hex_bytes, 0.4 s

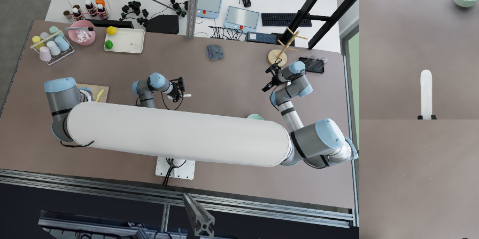R 609 1427 633, -15 98 9, 76 6 64, 87. L 15 1373 541, 42 91 6, 14 0 -99, 13. Camera 1624, 1 96 27, 100 -1 0

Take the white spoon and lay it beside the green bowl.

C714678FB8D78F754000B800800800800800800FFE
